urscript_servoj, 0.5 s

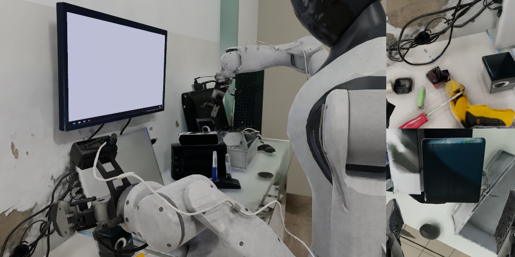R joints -114 42 108 -69 35 -36 63, 501 -453 267, 31 20 -93, 54 -84 0, 93. L joints 84 -84 -122 -127 50 -31 -63, 459 342 219, 93 -27 -26, -27 -96 1, 120. Camera 73 728 477, 39 -90 -21, -92 -40 0
servoj([-1.9823, 0.7300, 1.8837, -1.1971, 0.6037, -0.6274, 1.1065]) # right
rq_move(57) # right
servoj([1.4640, -1.4646, -2.1315, -2.2147, 0.8751, -0.5474, -1.0918]) # left
rq_move(0) # left

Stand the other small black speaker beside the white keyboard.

servoj([-2.0209, 0.7275, 1.8822, -1.2097, 0.5743, -0.6133, 1.0523]) # right
rq_move(58) # right
